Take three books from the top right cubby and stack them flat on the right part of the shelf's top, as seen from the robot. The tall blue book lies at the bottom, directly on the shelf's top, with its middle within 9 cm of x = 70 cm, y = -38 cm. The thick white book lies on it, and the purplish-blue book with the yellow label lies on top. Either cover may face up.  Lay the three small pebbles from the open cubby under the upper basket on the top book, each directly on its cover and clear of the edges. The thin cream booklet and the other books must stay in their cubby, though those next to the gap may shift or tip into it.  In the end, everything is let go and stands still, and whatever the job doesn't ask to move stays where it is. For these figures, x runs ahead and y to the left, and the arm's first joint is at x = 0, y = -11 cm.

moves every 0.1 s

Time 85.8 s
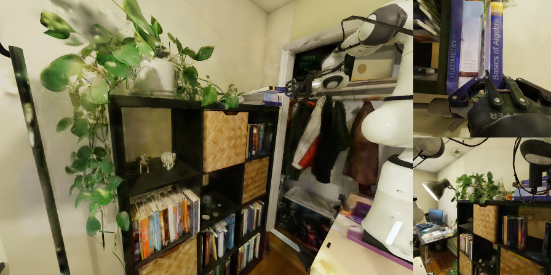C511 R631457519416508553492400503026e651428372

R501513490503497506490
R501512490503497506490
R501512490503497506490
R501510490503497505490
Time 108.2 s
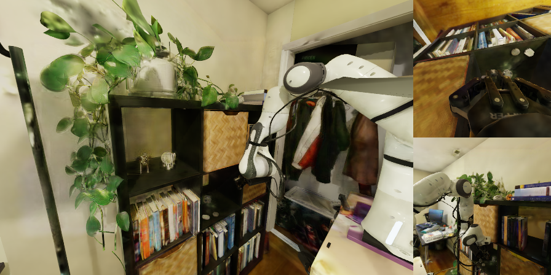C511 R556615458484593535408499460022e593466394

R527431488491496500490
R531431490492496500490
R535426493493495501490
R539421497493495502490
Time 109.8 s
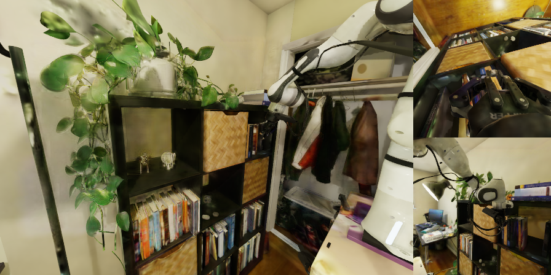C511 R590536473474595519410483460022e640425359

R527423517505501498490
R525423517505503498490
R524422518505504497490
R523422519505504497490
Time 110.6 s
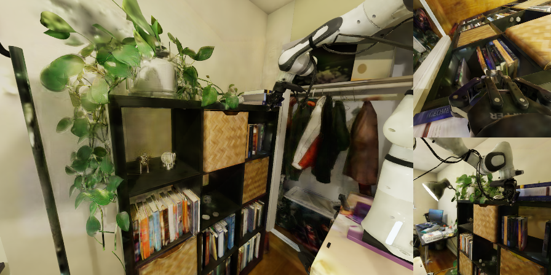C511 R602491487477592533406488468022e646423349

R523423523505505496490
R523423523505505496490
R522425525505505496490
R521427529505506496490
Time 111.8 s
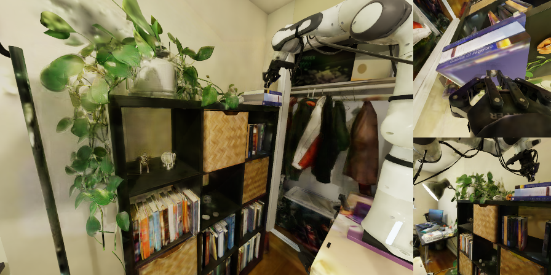C511 R605453518486587547403497478022e637429373

R492491545501501497490
R493493542501501497490
R494500536
R496506528
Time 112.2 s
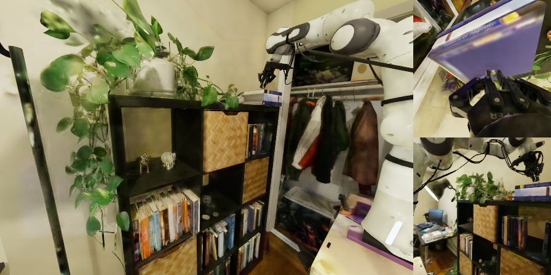C511 R602452529489587548402499479022e633435385

R497509521
R499509516
R500507512
R500506510
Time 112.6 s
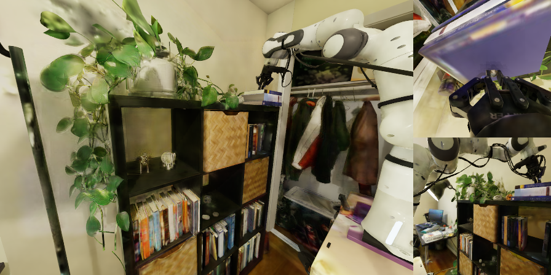C511 R601455533490587549402500479022e631438389

R500505508
R500505508
R500505508
R500504507
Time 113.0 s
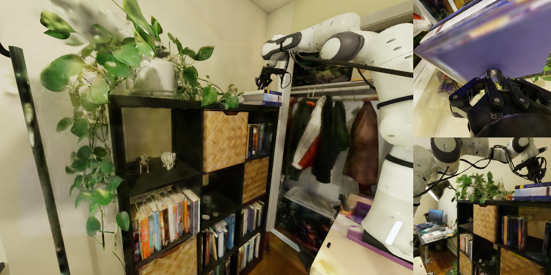C511 R601458535490587548402501479022e630440391

R500502505501499501516
R501500504501499501516
R501498503501499501516
R501498503501499501509
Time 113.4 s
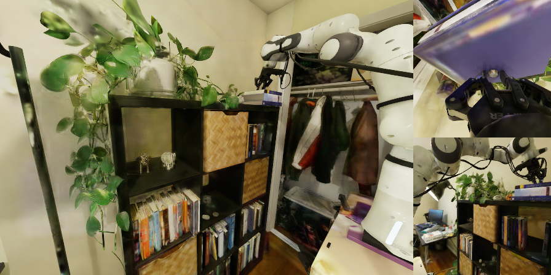C511 R600458535491587548402501479038e630440392

R501498503
R501498503
R500498503
R500499502
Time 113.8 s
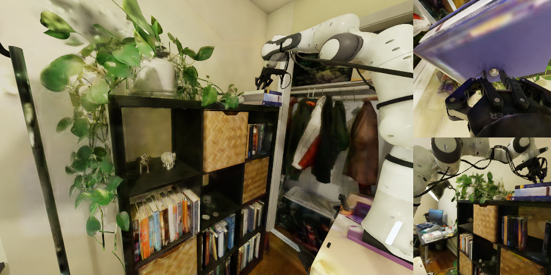C511 R601458536490587548402500480038e631440392

R499500502
R498501501
hold
hold
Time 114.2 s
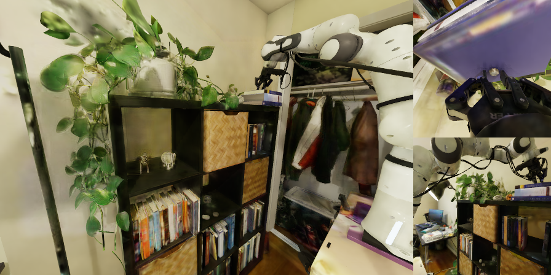C511 R601458536489587549402500479038e631440392

hold
hold
hold
R505485488501499499500
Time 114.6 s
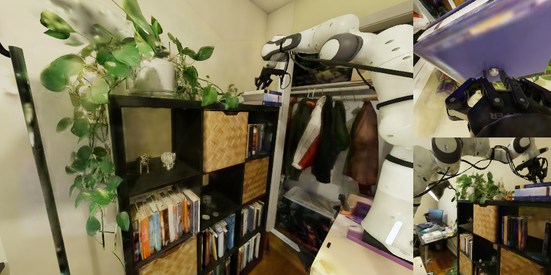C511 R601458536489587549402500478038e631440391

R509471475502498497500
R513474461504497495500
R516483449505497493500
R517498440505496491500
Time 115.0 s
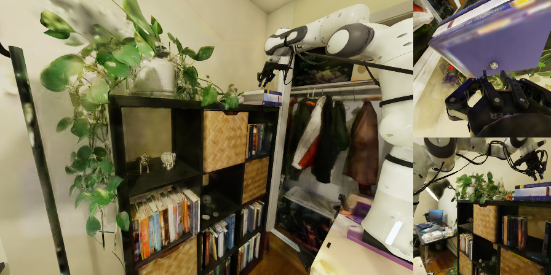C511 R603449531491584554403505476038e633435384

R517509434505496491500
R517515430505495491500
R518517428505495491500
R516523428505495491500
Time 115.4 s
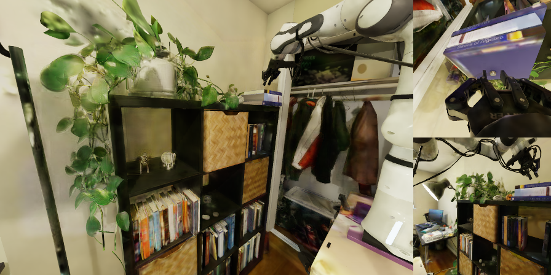C511 R607449518495581559405515472038e638427367

R513529429505496492500
R510531435504497493500
R503539444503500496500
R498545452501503499500
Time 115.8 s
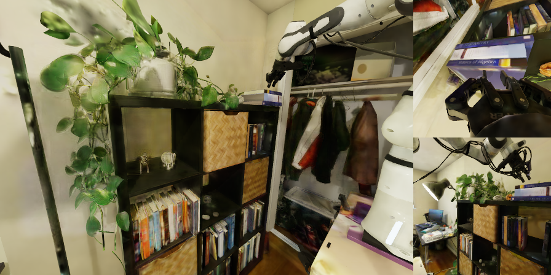C511 R608455504498579562407522469038e644423351

R495549459500504501500
R493551465500505501500
R491558465498506501500
R500500500500500500500
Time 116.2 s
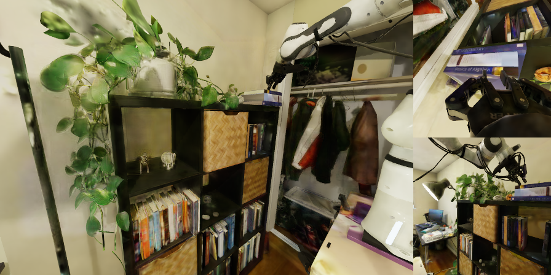C511 R607458501499577564407522471038e646423347

R500500500
R503496502
R503498501
R503499501
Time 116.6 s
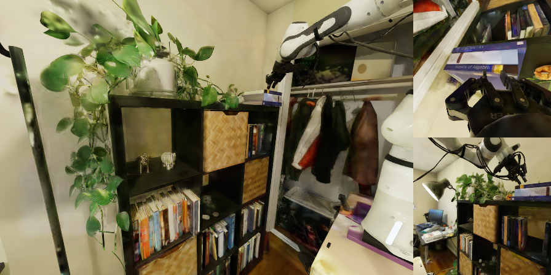C511 R607457501498576565407523471038e646423347

R504501500
R504502500
R504503499
R504503499
R504503499
R504502498
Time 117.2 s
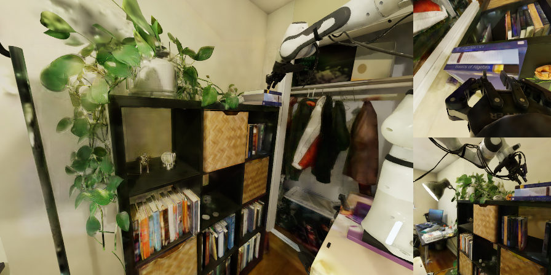C511 R607457501498577564407523471038e646423347

R503501498
R501500498
R500500499
hold
